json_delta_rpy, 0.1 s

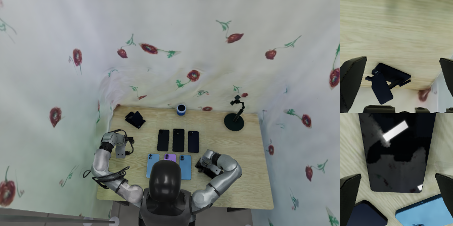R 237 -192 34, 6 -4 -100, -85 53 -7, 81. L 301 272 114, 27 3 -96, -10 100 0, 81. Camera -86 -6 1206, 48 3 -87, 9 -100 1

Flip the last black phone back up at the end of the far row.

{"right": {"position": {"x": -1.2, "y": 0.0, "z": -3.4}, "rotation": {"roll": 0.0, "pitch": 0.2, "yaw": 0.0}}, "left": {"grip": 1.00}}
